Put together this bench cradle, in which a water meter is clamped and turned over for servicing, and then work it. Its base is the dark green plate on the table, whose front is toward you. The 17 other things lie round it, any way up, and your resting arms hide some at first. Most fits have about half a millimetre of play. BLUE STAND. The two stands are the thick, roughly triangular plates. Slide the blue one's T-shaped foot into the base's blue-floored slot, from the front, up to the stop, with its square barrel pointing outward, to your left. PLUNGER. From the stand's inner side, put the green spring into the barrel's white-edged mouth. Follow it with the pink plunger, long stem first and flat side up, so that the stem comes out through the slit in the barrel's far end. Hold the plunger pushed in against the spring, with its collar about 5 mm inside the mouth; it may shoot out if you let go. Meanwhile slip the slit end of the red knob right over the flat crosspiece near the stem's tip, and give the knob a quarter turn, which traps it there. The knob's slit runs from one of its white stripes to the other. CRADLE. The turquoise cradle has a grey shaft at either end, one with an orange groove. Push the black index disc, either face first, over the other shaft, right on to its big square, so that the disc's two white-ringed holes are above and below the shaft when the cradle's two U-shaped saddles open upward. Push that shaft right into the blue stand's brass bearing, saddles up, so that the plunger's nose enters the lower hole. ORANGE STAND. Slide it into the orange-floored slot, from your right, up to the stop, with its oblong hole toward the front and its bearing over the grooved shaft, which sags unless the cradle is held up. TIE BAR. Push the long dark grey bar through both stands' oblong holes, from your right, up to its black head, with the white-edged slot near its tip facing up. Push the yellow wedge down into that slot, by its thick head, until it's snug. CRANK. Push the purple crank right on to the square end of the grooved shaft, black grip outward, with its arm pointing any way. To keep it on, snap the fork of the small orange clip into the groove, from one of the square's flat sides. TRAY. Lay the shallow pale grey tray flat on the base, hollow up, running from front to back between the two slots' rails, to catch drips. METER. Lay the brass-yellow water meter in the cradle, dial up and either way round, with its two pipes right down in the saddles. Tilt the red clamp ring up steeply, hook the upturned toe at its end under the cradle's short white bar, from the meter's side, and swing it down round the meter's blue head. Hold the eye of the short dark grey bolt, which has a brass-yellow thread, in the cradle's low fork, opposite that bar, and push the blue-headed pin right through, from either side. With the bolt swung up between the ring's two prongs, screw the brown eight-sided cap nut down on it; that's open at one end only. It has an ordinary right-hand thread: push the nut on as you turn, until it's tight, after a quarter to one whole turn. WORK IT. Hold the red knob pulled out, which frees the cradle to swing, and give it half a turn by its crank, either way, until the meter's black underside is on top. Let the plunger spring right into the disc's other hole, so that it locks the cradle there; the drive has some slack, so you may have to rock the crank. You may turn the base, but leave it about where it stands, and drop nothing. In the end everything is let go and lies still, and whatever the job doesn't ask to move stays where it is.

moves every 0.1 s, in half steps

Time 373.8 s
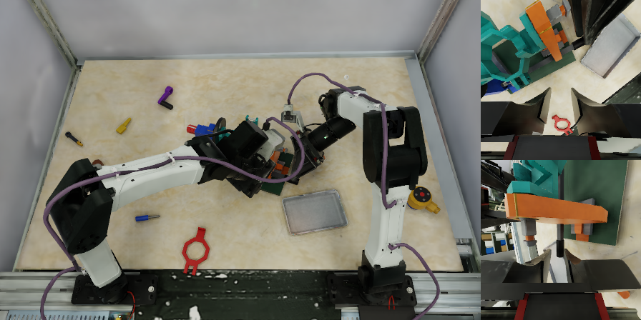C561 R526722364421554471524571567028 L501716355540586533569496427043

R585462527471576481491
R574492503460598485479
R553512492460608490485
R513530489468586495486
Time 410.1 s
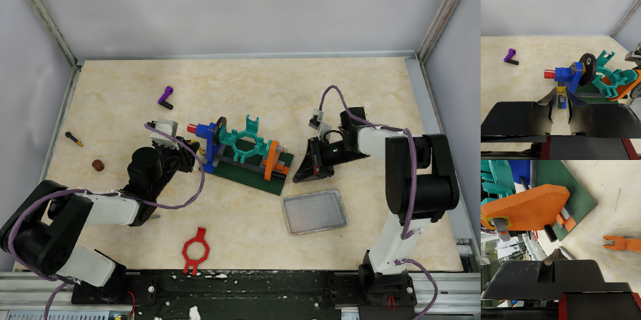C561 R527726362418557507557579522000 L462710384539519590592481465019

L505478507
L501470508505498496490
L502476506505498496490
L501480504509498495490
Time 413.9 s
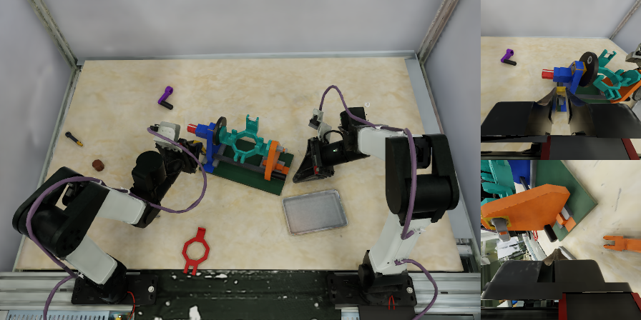C561 R527726362418557507557579522000 L463713385539515591591480465019

L504512499500500500490
L504504499
L502504499
L502504499
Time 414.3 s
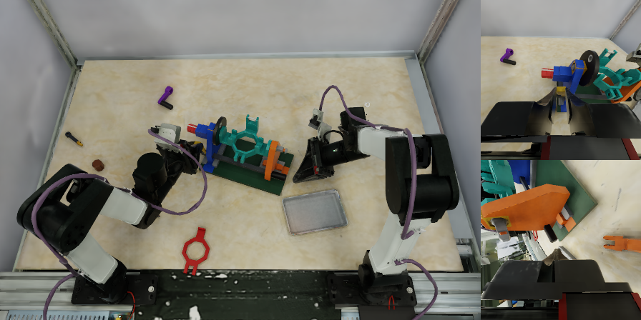C561 R527726362418557507557579522000 L463713384538514591591480465019

L502504499
L502504499
L502504499
L502504499
L502504499
L502504499
L502504499
L500500500
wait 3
L498500501500500500514
L498500501500500500506
L498500501500498500505
hold
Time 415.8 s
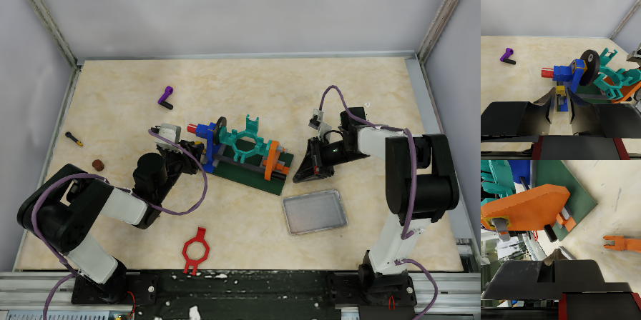C561 R527726362418557507557579522000 L463713384538514591591480465025

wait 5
L488516470490502502500
L475534441476502505500
L470532439455502500500
L474520454440500493500
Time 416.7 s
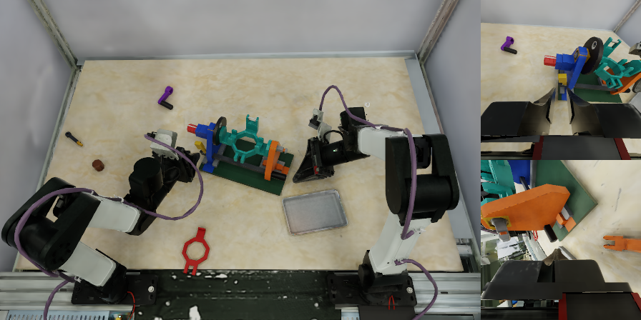C561 R527726362418557507557579522000 L460715378538524589592477467024

L482502481428494485500
L485498495418490482500
L486502492403482477494
L485506482393476473494
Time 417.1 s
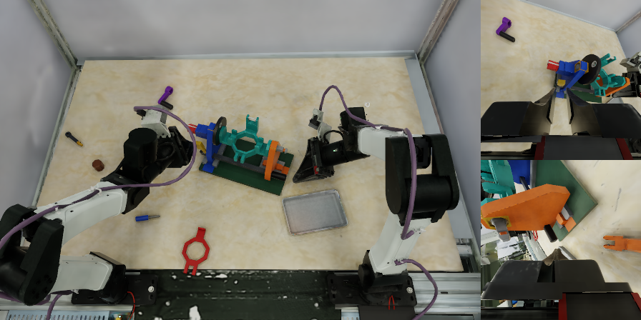C561 R527726362418557507557579522000 L459708381536545582590459483021

L484508481383466468489
L481512479377458466493
L483526479375450465490
L483532472375444465495
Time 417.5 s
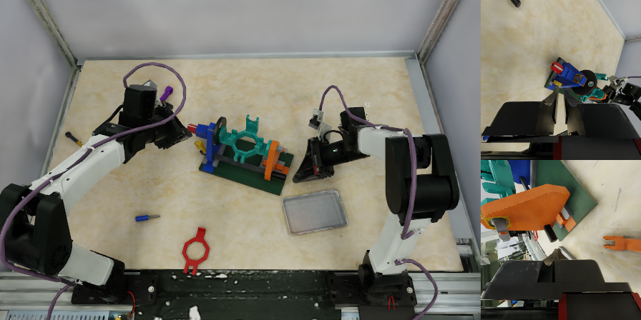C561 R527726362418557507557579522000 L458705386532574559580446524008

L485536472380438467489
L485536473385434469494
L488544481397434473500
L491548488407436476500
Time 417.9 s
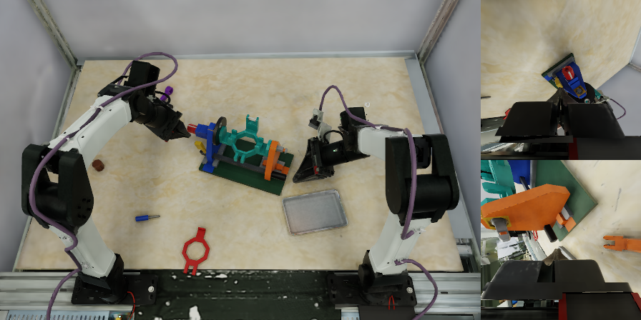C561 R527726362418557507557579522000 L456711388530591528559459570000

L496550489429450482500
L499546487444462487500
L510528481467478491500
L521508481480490493500
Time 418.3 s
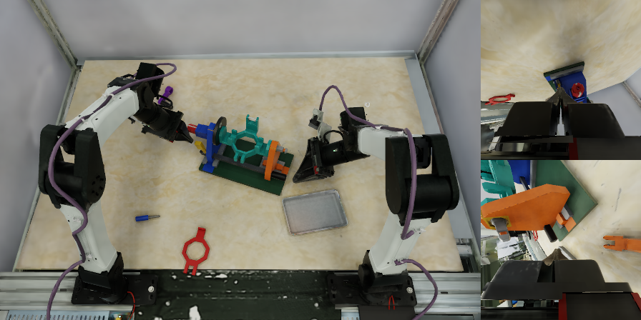C561 R527726362418557507557579522000 L456720388530595511543476587000

L525496482490496495500
L526494479492498495500
L529496476492502497500
L526496477494502496500
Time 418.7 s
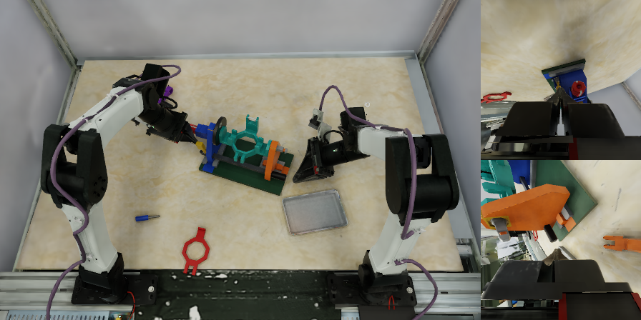C561 R527726362418557507557579522000 L460720386531595510543477588000

L516496481494502496500
L509496484494500496500
L497486482492500497500
L490476480490500497500
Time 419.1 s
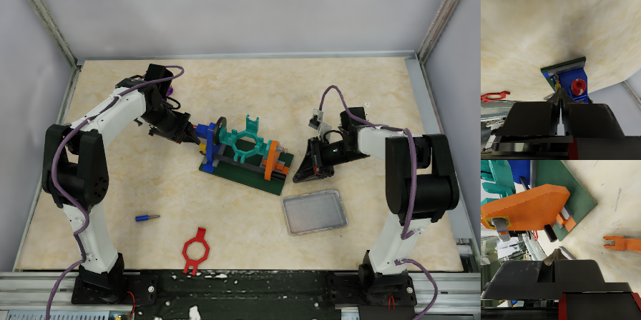C561 R527726362418557507557579522000 L461719386531595509543477587000

L497462482492498497500
L507448484495498498500
L519452488
L527462487500502496500
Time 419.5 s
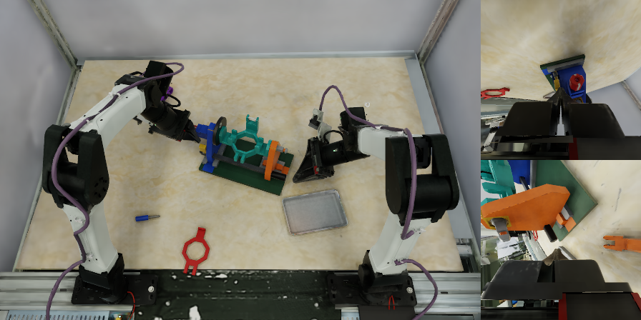C561 R527726362418557507557579522000 L462717386531595509542478588000

L523482482
L512496482
L501502485497500499500
L495508482
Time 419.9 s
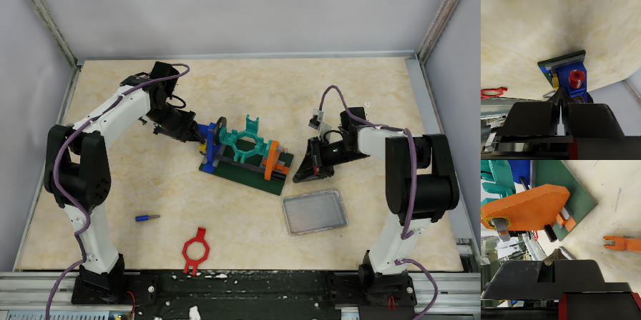C561 R527726362418557507557579522000 L465717385531595509543478587000

L493508481494498500500
L494506483
L491506482494500502500
L490508480493500503500
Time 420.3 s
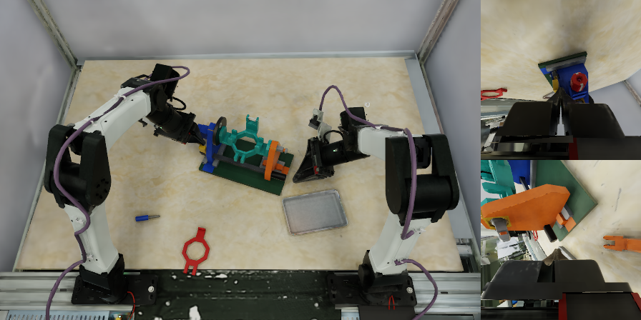C561 R527726362418557507557579522000 L465719385531595509543478588000

L489510478493500505500
L488512479491500505500
L487514477491500505500
L488516475490500506500
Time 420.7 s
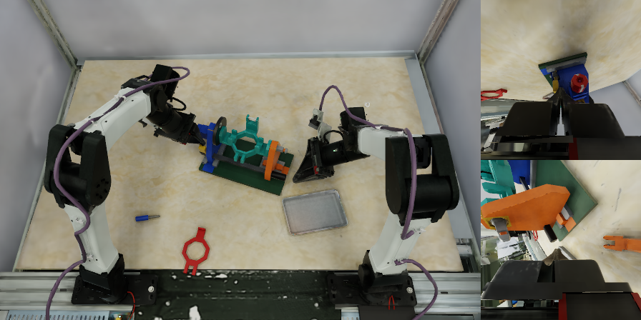C561 R527726362418557507557579522000 L465719385531595509543478588000

L488518475490500506500
L487518473488500507500
L489516476487502505500
L492514479489502504500
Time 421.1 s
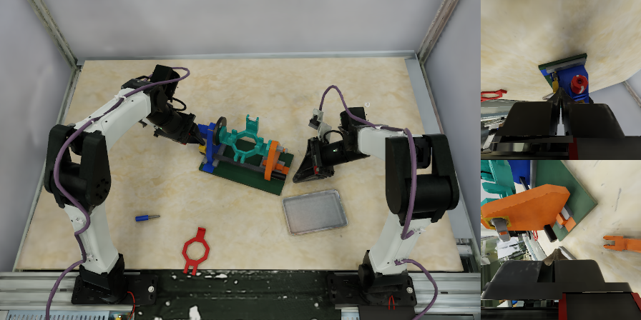C561 R527726362418557507557579522000 L465720385531595509542478588000

L492514479489502504500
L492514479489502504500
L492514479489502504500
L492514479489502504500
L492514479489502504500
L492514479489502504500
L492514479489502504500
L493512481489502504500
L494510483491502504500
L494506483493502503500
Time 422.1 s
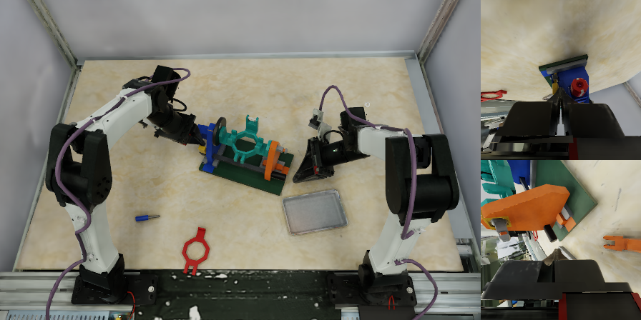C561 R527726362418557507557579522000 L464721385530595508542479588000

L494504483493502503500
L494504483493502503500
L494504485493502503500
L494504485494502502500
L495504487494502502500
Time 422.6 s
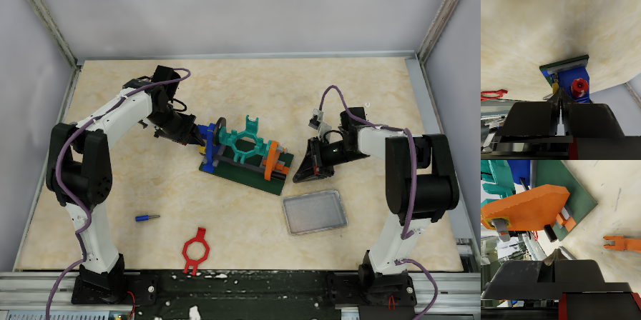C561 R527726362418557507557579522000 L464721385530595508543480588000

L495504487
L495504487
L495498491
L495494493496500501500
L491472499498500501500
L487450505502500499500
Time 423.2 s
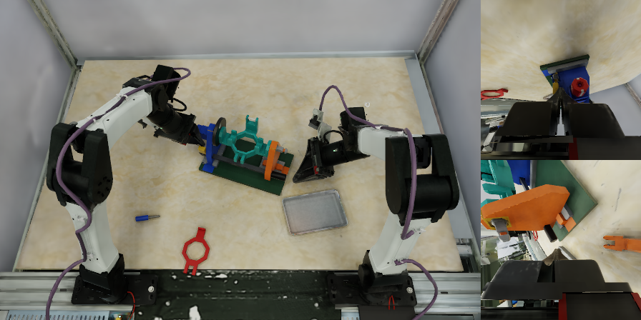C561 R527726362418557507557579522000 L464720385529595506543481588000

L489452504
L491464505
L496476512507498497500
L498478516509498496500
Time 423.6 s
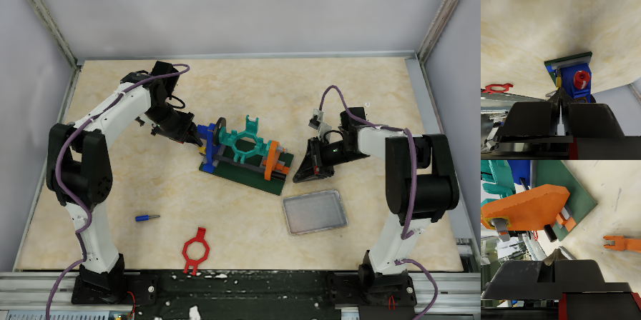C561 R527726362418557507557579522000 L463717382527596501545487588000

L498480518509498496500
L504478533517496494500
L508476542521496492500
L508478542521496492500
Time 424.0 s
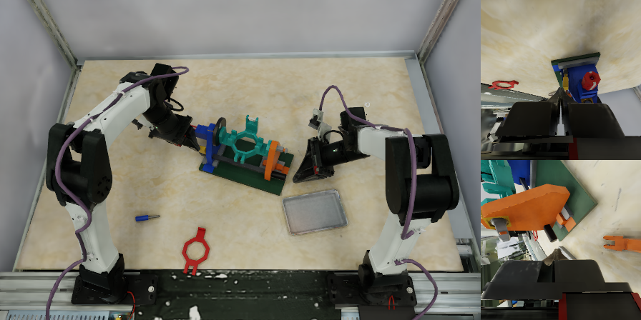C561 R527726362418557507557579522000 L461717380526597498545490589000

L511478539521496492500
L510478532519498493500
L509480524515498494500
L508486514509498496500
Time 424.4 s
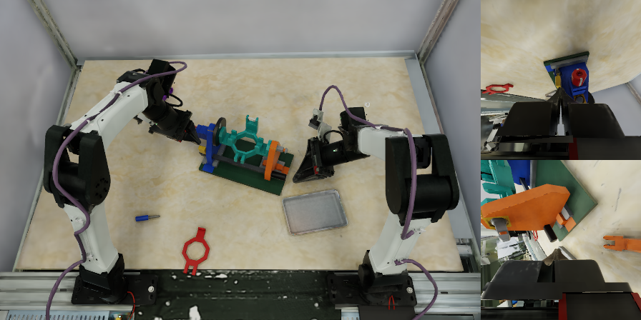C561 R527726362418557507557579522000 L462715384528596506544481588000

L505496507
hold
L501504497
L500504496
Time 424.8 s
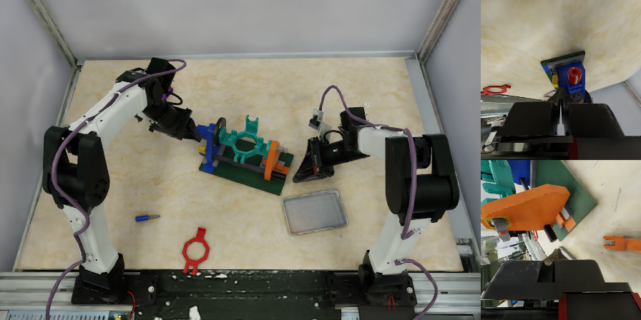C561 R527726362418557507557579522000 L463714385529595508543479588000

L500504496
L500504496
L500504496
L500504496
L500504496
L500504496
L500504496
L499504496
L499504496
L498504484
L501504470500500500500
L497510458
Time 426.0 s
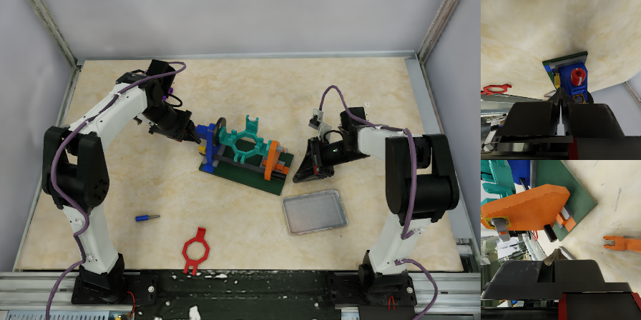C561 R527726362418557507557579522000 L462716383528596506543482589000

L495508455
L502510471506502498500
L507520484506502498500
L510522498
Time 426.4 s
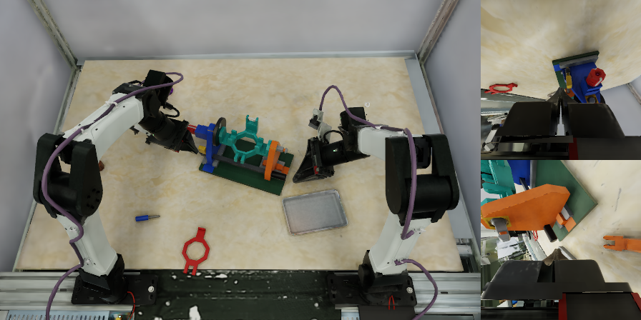C561 R527726362418557507557579522000 L461718377528596506542482589000

L511518506
L513510510
L513510512
L514510514
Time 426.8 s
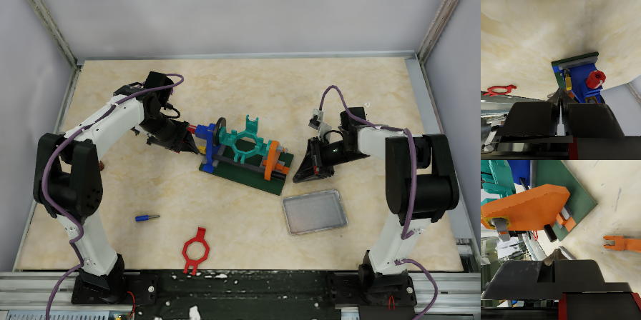C561 R527726362418557507557579522000 L461718378529596507542481589000

L515510518
L515510516
L515506516
L510494503500502500500
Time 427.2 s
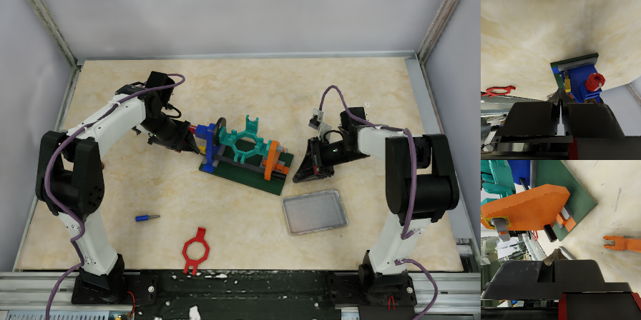C561 R527726362418557507557579522000 L461719379528596506542482589000

L507482495
L509474501
L510470505
L514470514
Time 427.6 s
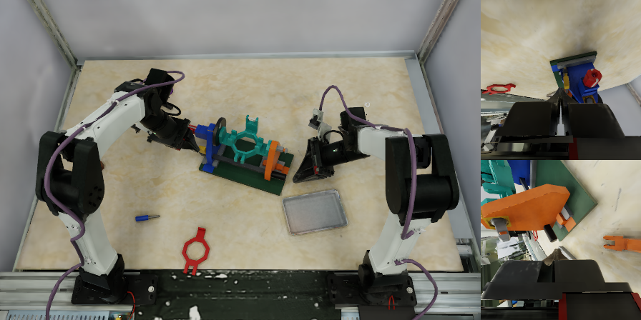C561 R527726362418557507557579522000 L461716379529596507542481589000

L515480516
L516494513
L515506511
L516510513496502501500
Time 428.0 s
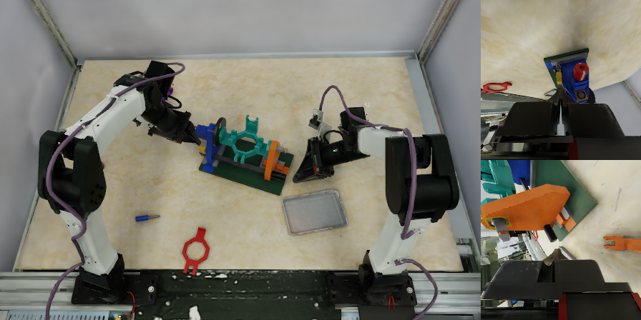C561 R527726362418557507557579522000 L463714382529595508542480589000

L512510508
L510506505
L509506501
L509506501
L509506501
L509506501
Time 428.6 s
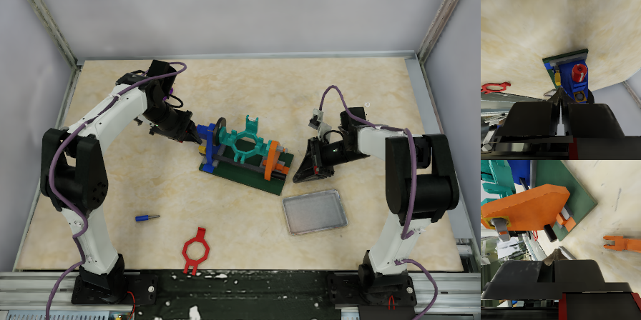C561 R527726362418557507557579522000 L463714383529595507542480589000

L507506502
L504504500
hold
hold
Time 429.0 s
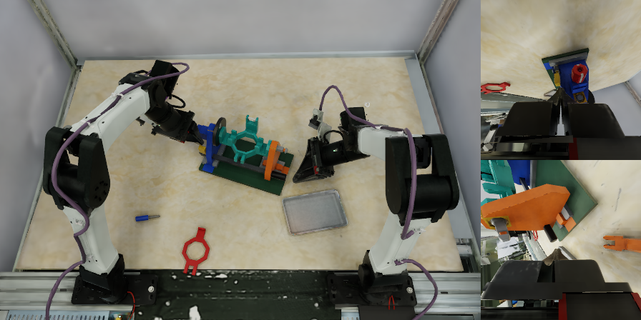C561 R527726362418557507557579522000 L464715383529596506543481588000

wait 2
L499500496504500499500
L500502494
L499508492
L499512492
L498514490
L497512493503500501500
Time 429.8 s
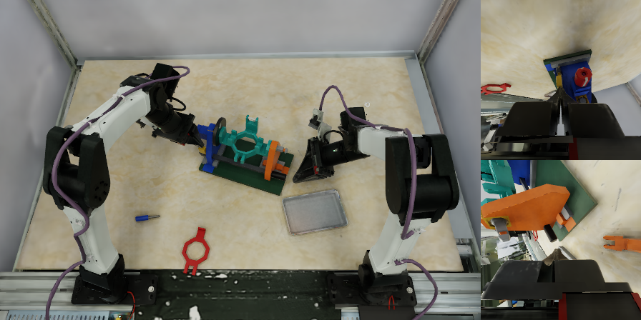C561 R527726362418557507557579522000 L464717382529596506543482589000

L498510494
L496508495
L495510493503500503500
L493512492
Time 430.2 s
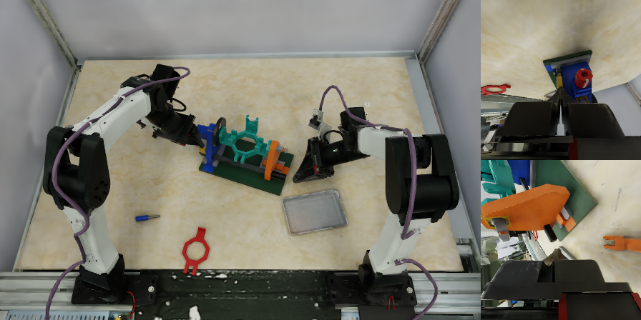C561 R527726362418557507557579522000 L464717382529596506543482589000

L492514490500500504500
L491516488
L489518487498500505500
L488520485498500505500
L488522485497500508500
L487524484497500508500
L487526484497500508500
L486528482495500508500
L486528482495500508500
L486528482495500508500
L486528482495500508500
L486528482495500508500
